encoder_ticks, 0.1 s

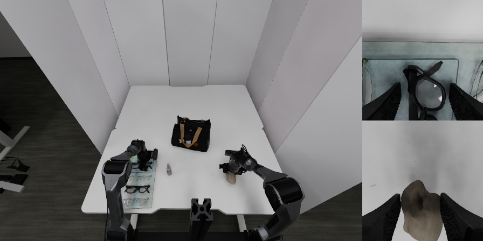R joints 13 97 -56 -8 46 29, 312 -235 79, 14 -3 -99, -14 -99 1, 51. L joints -4 116 -76 -2 51 86, 381 277 25, -1 -2 -100, -100 -2 1, 62. Camera -126 27 973, 69 2 -72, 1 -100 -2
2196,3148,1416,1956,2569,2378,51,1999,3367,1180,2027,2634,3025,62

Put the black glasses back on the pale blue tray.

2196,3148,1416,1956,2569,2378,41,1999,3360,1180,2027,2639,3025,63
